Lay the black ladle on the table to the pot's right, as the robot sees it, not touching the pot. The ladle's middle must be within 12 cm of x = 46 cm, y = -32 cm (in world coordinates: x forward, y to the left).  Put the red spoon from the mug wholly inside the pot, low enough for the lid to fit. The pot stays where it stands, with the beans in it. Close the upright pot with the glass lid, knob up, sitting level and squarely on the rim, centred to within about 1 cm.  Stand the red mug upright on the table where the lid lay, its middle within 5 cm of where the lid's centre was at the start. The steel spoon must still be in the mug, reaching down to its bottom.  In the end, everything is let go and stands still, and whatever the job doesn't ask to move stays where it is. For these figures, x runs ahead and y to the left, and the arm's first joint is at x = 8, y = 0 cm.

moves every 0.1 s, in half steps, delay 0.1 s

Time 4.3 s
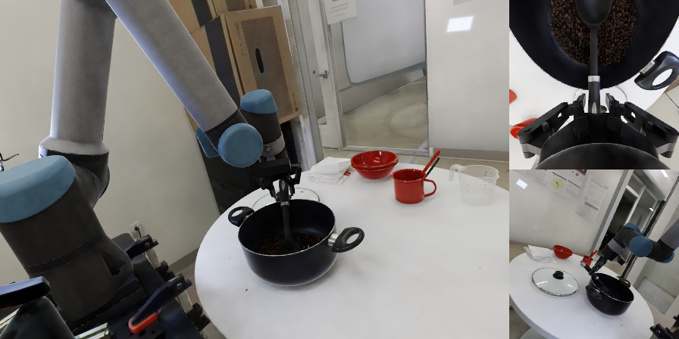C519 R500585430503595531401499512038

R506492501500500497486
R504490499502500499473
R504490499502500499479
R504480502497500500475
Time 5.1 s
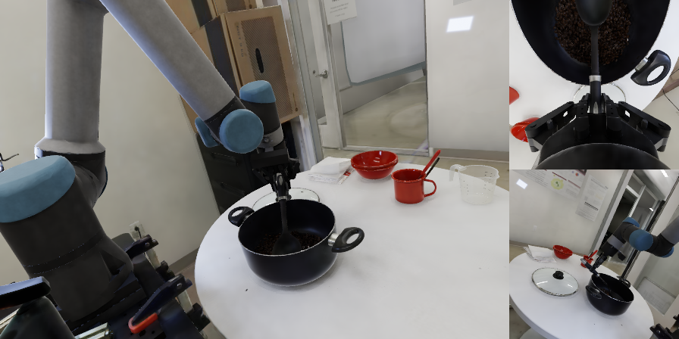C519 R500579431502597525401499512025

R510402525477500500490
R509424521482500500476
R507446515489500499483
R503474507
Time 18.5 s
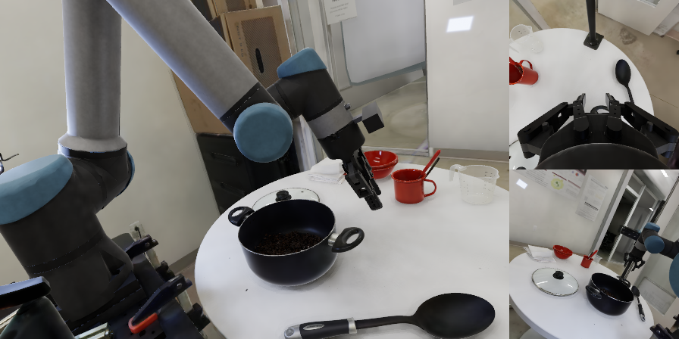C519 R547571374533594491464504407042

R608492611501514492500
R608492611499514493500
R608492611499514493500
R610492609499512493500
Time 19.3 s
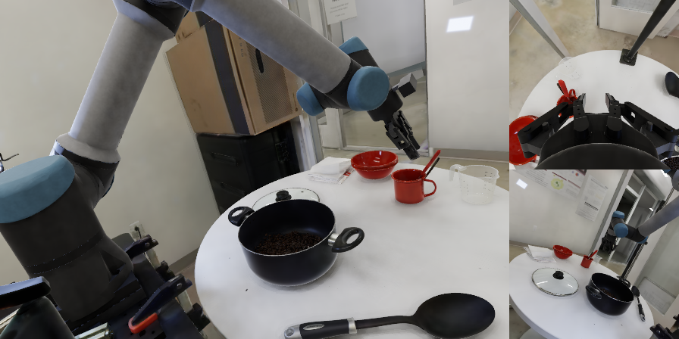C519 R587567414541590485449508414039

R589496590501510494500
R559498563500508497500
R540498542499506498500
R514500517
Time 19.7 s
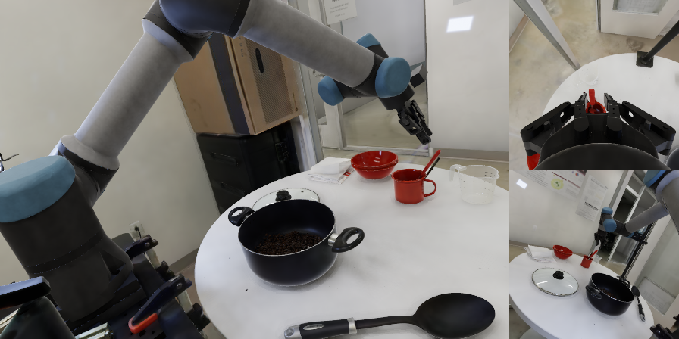C519 R602566429543589482444510418036

R506502508
hold
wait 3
R498504504495502497500
R496506508489506493500
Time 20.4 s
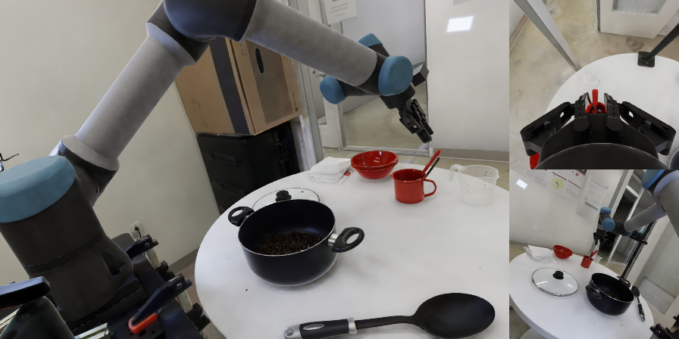C519 R603566430543589481444510418036

R494514515476514486500
R492518519466522481500
R503538513466522481500
R513554503473518483500
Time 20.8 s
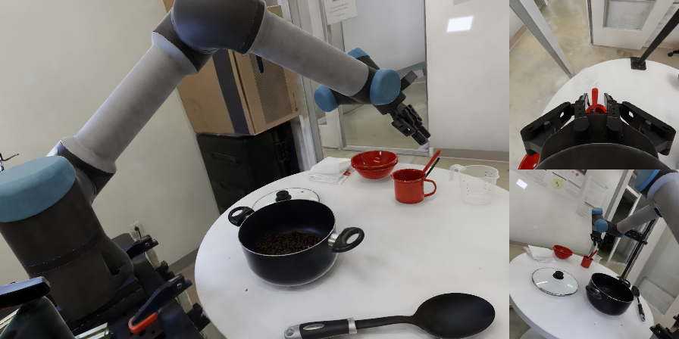C519 R602569433547580464437503423036

R524556488487508493500
R525548480495504497500
R524534478
R522530480
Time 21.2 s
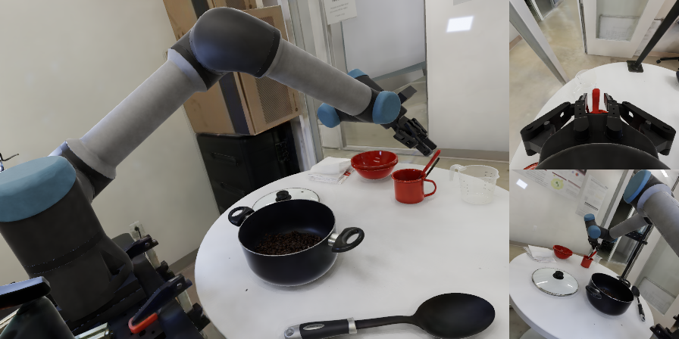C519 R606578431549574455432500426036

R514520486
R511514488
R505506493500500500493
R503504495500500500493
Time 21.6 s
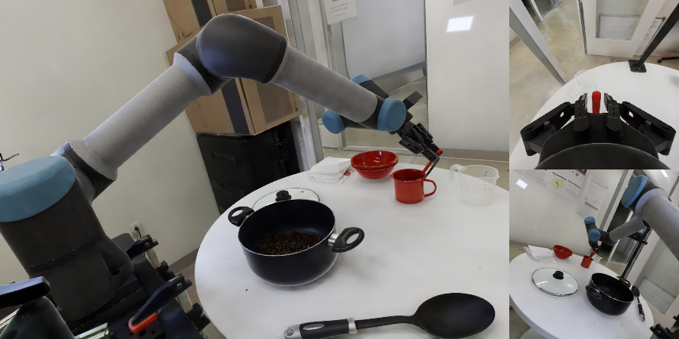C519 R608582429549574455432500426036

R502500496500500500487
R500498497500500500493
R500498497498500501484
R499498498498500501489
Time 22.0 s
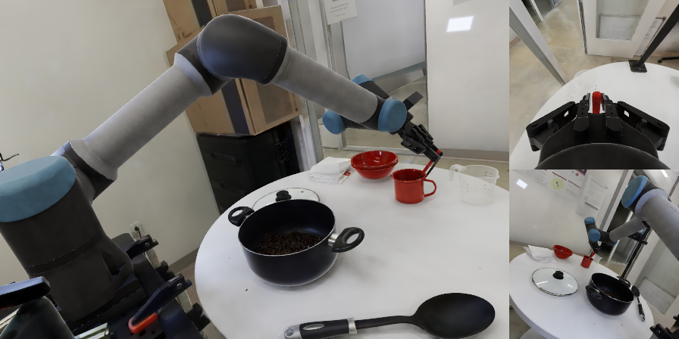C519 R608582429549574455432500426022

R499496498500500500478
R497496500500500500482
R498482501500500500482
R498470501500500500482
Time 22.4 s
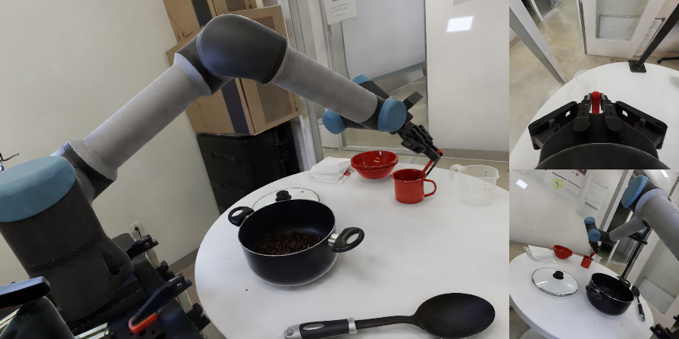C519 R608582429549574454432499426018

R500434503
R501408504
R499388506
R499390506
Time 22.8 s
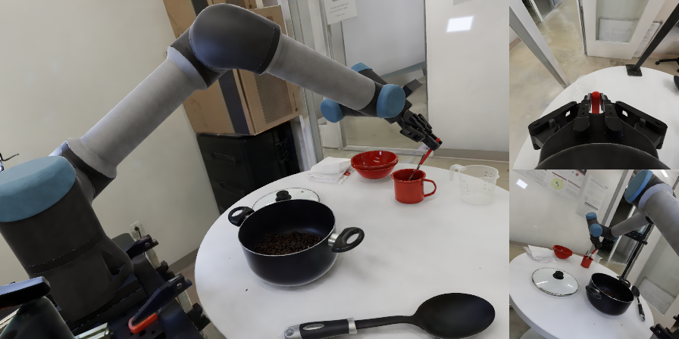C519 R608571429549574454432499426018

R499412506
R501436504
R501466502
R501478502
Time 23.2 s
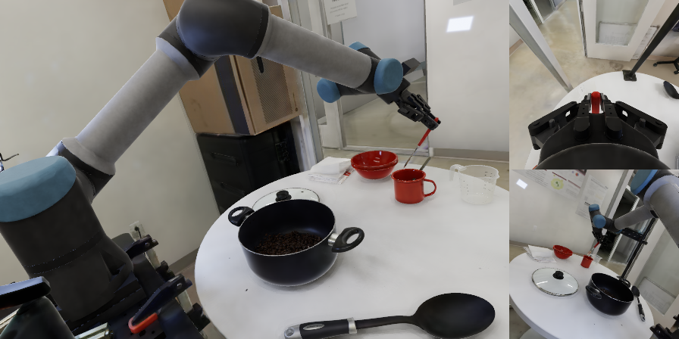C519 R607559430549574454432499426018

R501486502
R501486502
R503486500
R503490500
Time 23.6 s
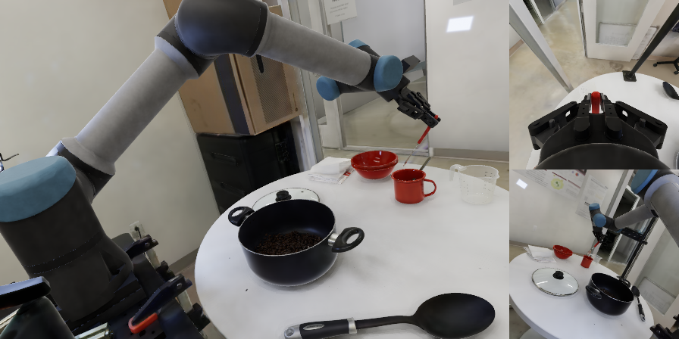C519 R608557430549574454432499426018

R500494500
hold
hold
hold
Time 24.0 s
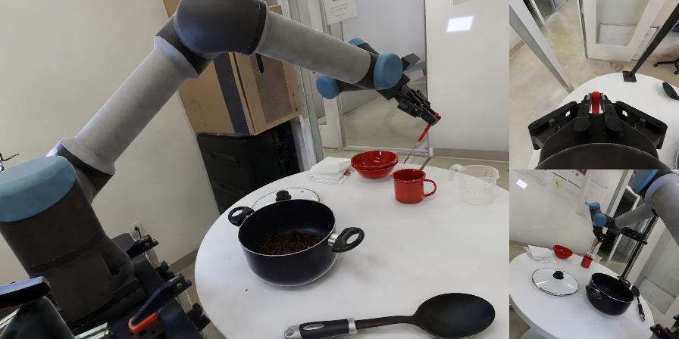C519 R608556430549574454432500426018

hold
R488504494503500503490
R474506487504500505490
R436510472509500511490
R410514459513500513490
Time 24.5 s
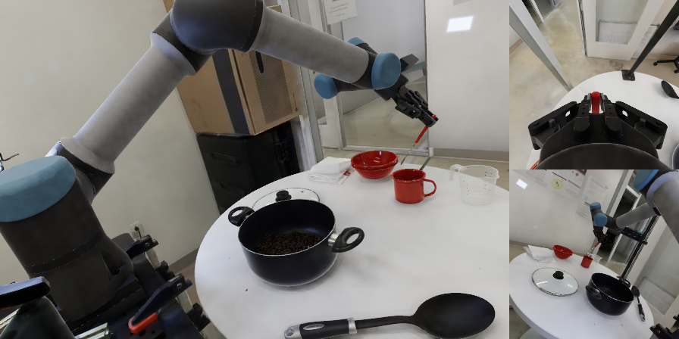C519 R604557429548576456432499426018

R378520445517500517490
R368522440518500519490
R357522436519500520490
R357522436520500522490
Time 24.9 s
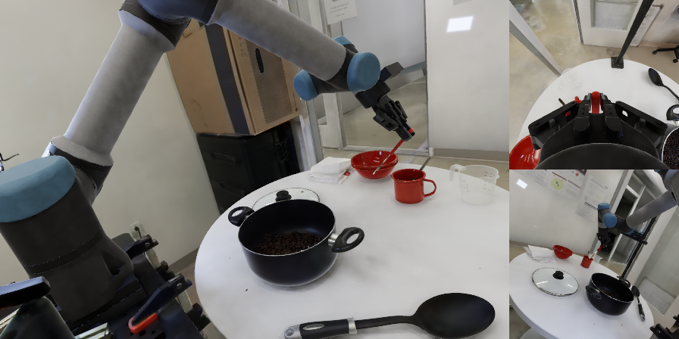C519 R583560420539584464433500426018

R359522437520500522490
R359522437520500522490
R357522438519502520490
R356522437519502520490
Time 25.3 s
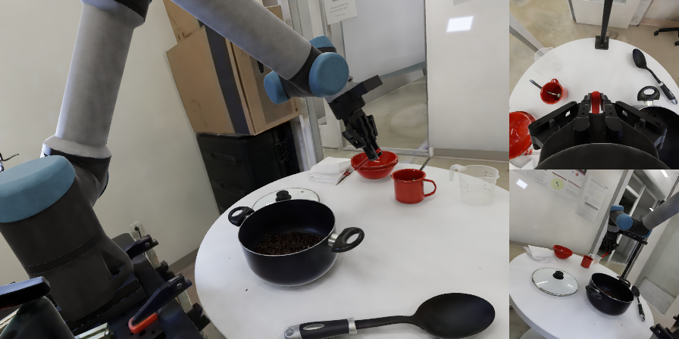C519 R557564409527593475433500426018

R356524437520500522490
R357524436520500522490
R360534439522500524490
R363546439522500524490
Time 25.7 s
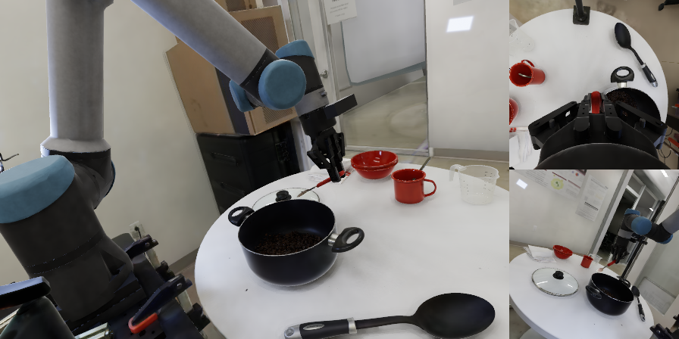C519 R531568398514598487432500426018

R382580449524500527490
R398606457526500528490
R436632475524500527490
R457642486523500525490
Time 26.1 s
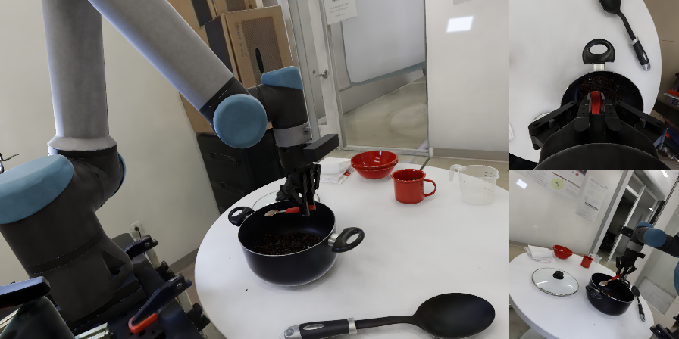C519 R510582389498600502432500426018

R483624495513500516490
R490598498506500508490
R496562498
R497546500
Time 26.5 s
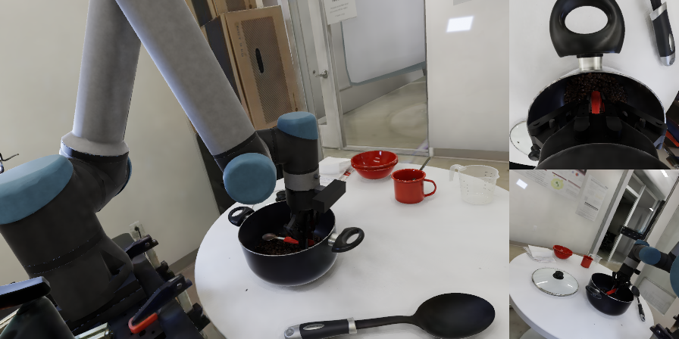C519 R507602388490599510433500426018

R497526500
R497520500
R497510500
R497508500
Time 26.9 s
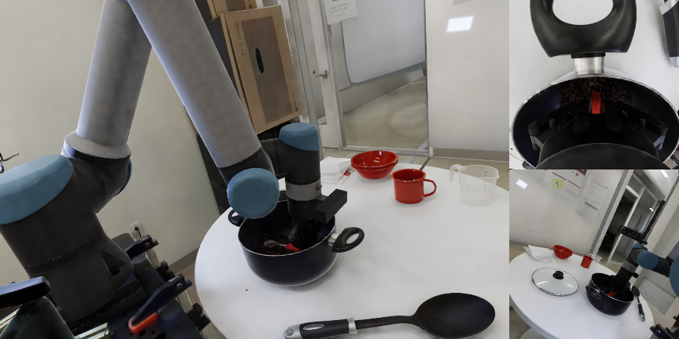C519 R507607388490599510433500426018

R497504500
R497504500
R497504500
R497504500
R499504498
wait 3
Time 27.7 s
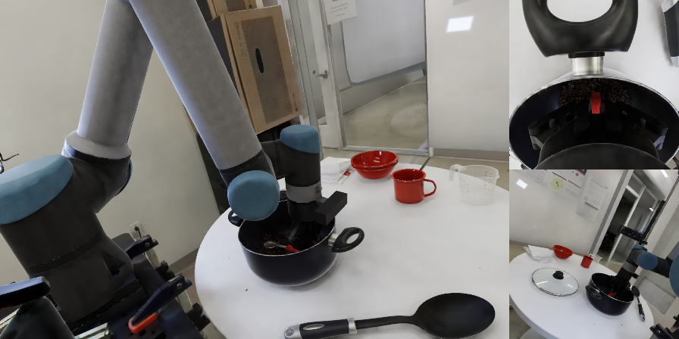C519 R507607388490599510433500426018

hold
R500500500500500500514
R500500500500500500509
R500498500500500500516
R500498500500500500510
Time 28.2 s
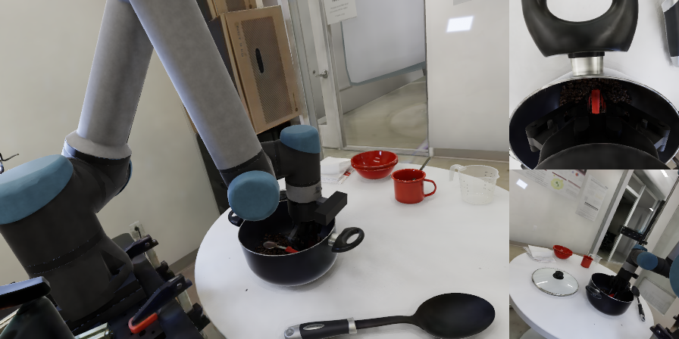C519 R507607388489599510433500426026

R500484500499500498506
R500470500
R500432500495500494500
R500406500491500492500
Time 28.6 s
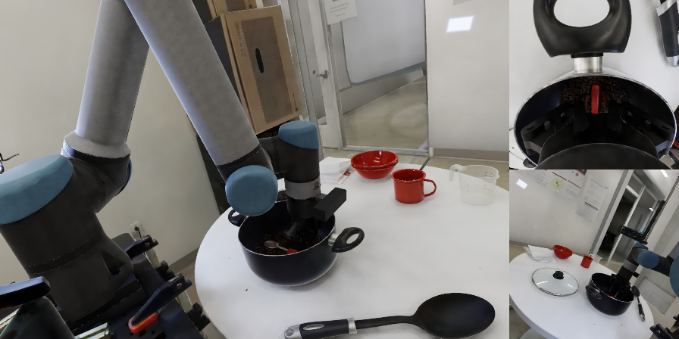C519 R507604388490599509433500426035

R500374510487500487500
R498364520487500487500
R491382564490500488509
R487412601494500492509
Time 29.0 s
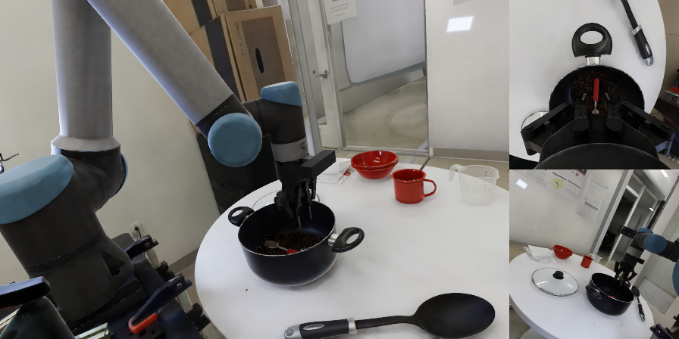C519 R507583390497600502432500426035

R485462636497500497515
R484490642499500498507
R483514648499500498512
R483516648499500498506
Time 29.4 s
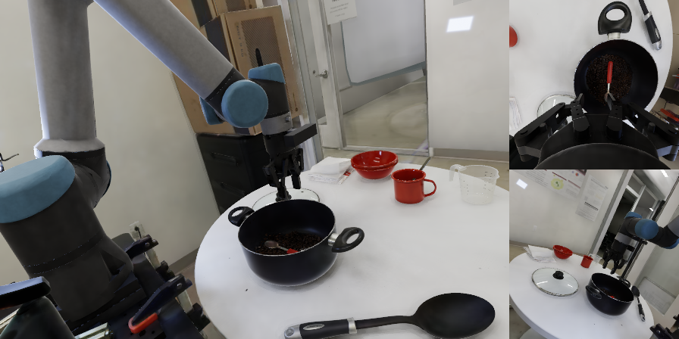C519 R505576413500600501432500426050

R482518649500500500511
R481518647500500500506
R481520647498500501511
R481520647498500501506
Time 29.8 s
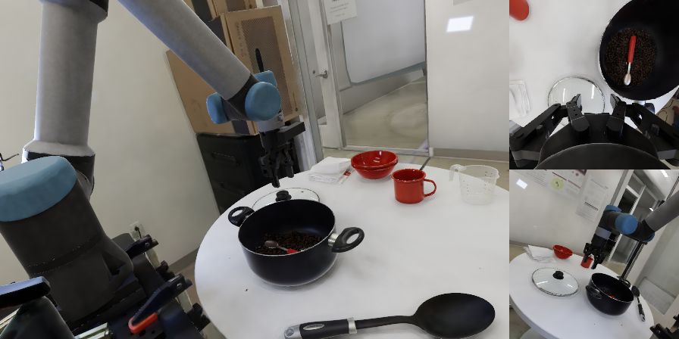C519 R502579440500600501432500426061

R482518633498500501509
R483516619500500500505
R487512583500500500506
R490508557
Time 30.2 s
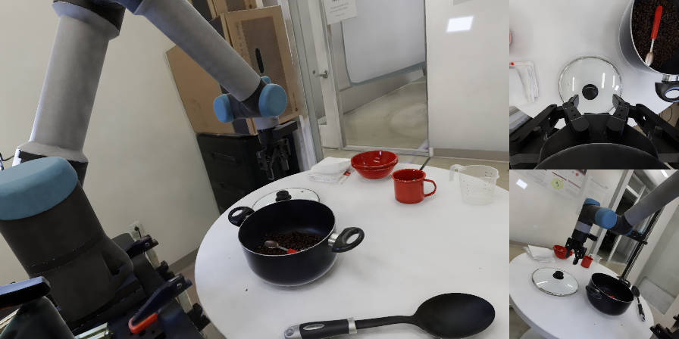C519 R499582463500600500432500427071

R493504523
R496502511
R496502501
R496502501
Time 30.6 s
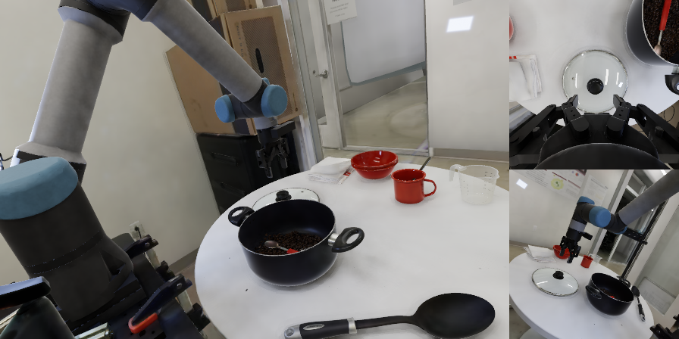C519 R499583468500600500432500427072

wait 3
R499514498
R500528500
R500560500
R499580498
R499582498
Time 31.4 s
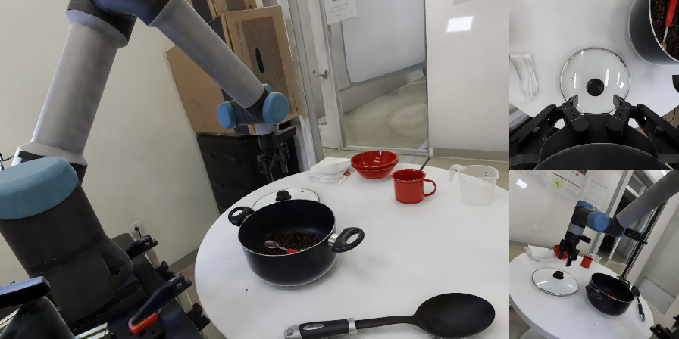C519 R498590468500600500432500427072

R499570498
R500552500
R500544500
R501526502
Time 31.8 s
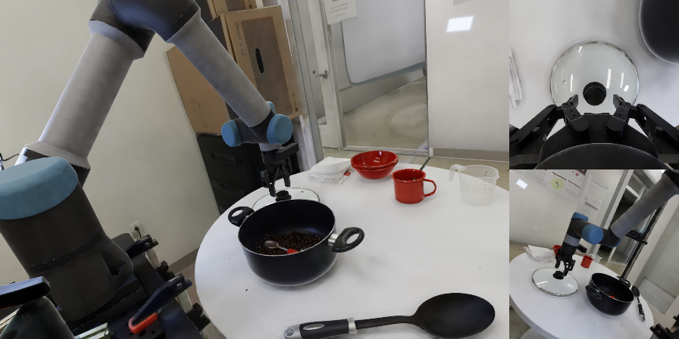C519 R498602468499600500432500427072

R501518502
R503506500500500500489
R503502500500500500489
R504496502502500499478
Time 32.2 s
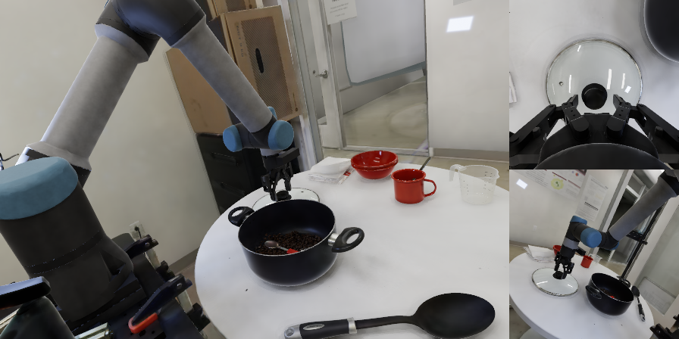C519 R498605468499600500432499427067

R504496502502500499488
R504494502502500499475
R503494500500500500486
R503492500500500500471
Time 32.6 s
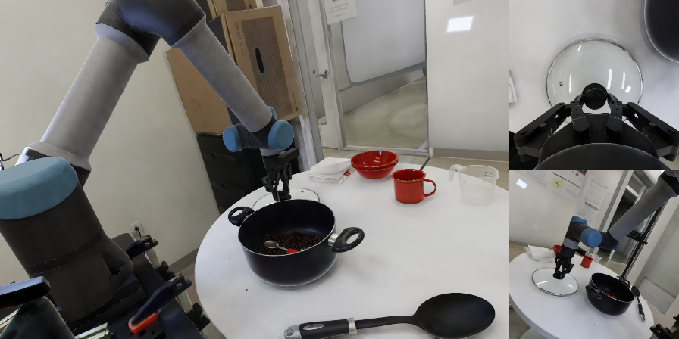C519 R498605468499600500432500426046

R502486499500500500479
R503474500502500499460
R504462502502500499460
R504430502502500499460
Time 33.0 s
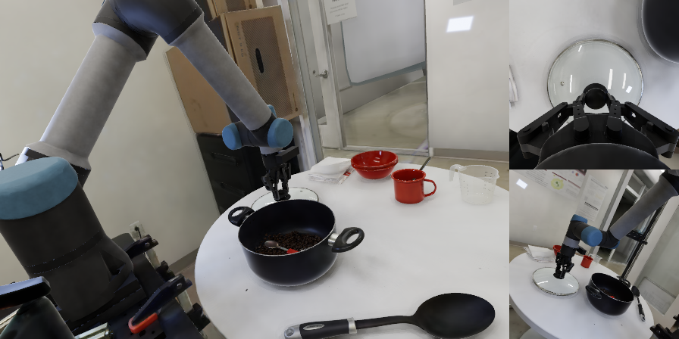C519 R498603468499600500432499426043

R504402502
R504368502
R504354502
R505352483
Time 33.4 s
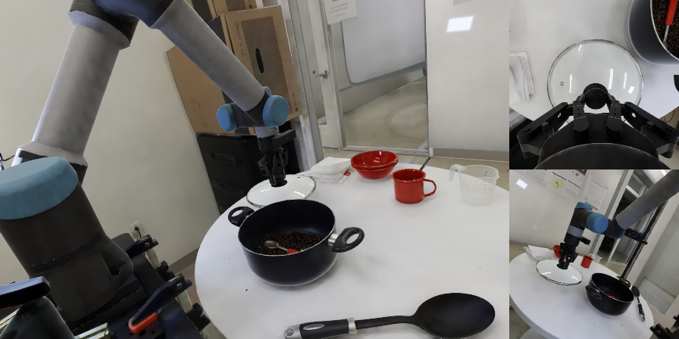C519 R497586468499600500432499426043

R505356462
R503406415
R502448382
R499490356
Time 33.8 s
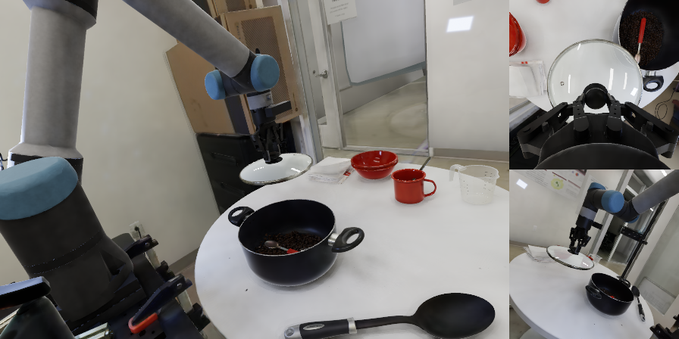C519 R498566458499600500432499426043

R502498357
R501504355
R501504355
R499504354
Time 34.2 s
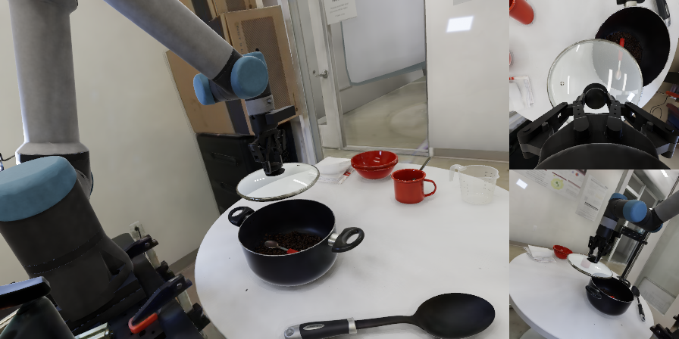C519 R497566432499600500432499426043

R499506354
R501506368
R499506382
R501502419
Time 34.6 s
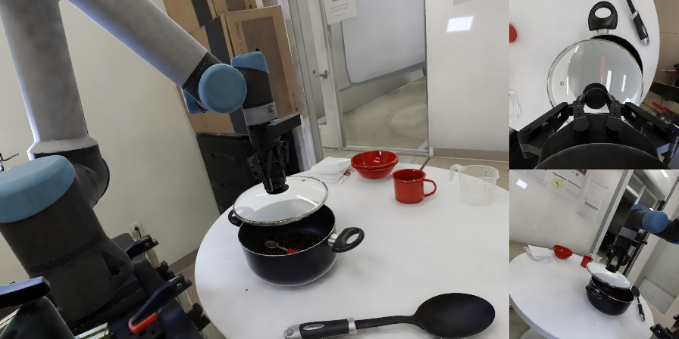C519 R497568407499600500432499426043

R501500445
R504496476
R501496489
R502496499
